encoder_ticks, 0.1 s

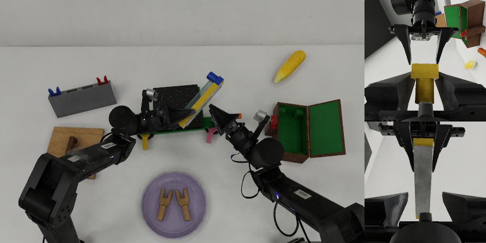R joints 24 83 33 63 -19 76, 362 -85 231, 71 68 20, -33 8 94, 59. L joints -26 108 57 65 55 -84, 359 -30 222, 16 -98 13, 31 -8 -95, 32. Camera -18 -20 885, 47 2 -88, 1 -100 -2
2325,2994,2419,2765,1827,2914,59,1757,3274,2699,2782,2668,1095,32

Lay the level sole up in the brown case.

2349,3042,2474,2754,1848,2909,60,1758,3276,2700,2782,2669,1093,0
